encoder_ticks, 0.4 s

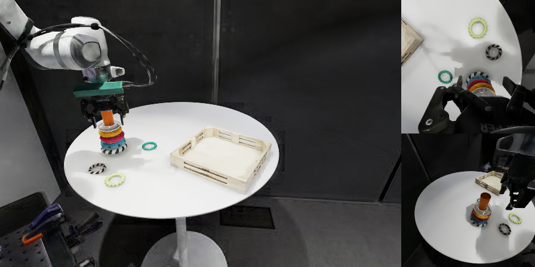R joints 11 12 19 -132 -6 143 -25, 452 268 151, 0 -2 -100, -87 49 -1, 88. Camera 189 -478 520, 61 63 -48, 72 -69 0
2178,2180,2269,551,1978,3670,1767,88

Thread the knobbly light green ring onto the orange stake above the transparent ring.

2140,2134,2265,438,2016,3743,1692,88
